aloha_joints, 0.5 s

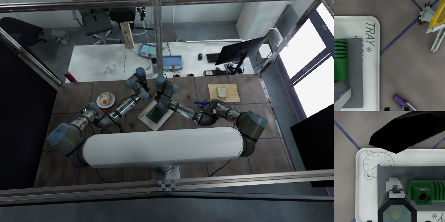R joints 44 -24 70 -100 119 188, 606 1 234, 1 2 -100, -74 67 0, 72. L joints -55 -149 -68 -84 -126 -184, 693 156 234, 0 1 -100, 67 74 0, 21. Camera -192 -6 1651, 42 -3 -91, -7 -100 0
[-0.961, -2.607, -1.189, -1.467, -2.192, -3.206, 0.24, 0.767, -0.418, 1.226, -1.737, 2.071, 3.279, 0.82]

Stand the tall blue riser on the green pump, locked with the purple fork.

[-0.961, -2.607, -1.189, -1.467, -2.192, -3.206, 0.23, 0.816, -0.365, 1.304, -1.891, 2.100, 3.232, 0.47]
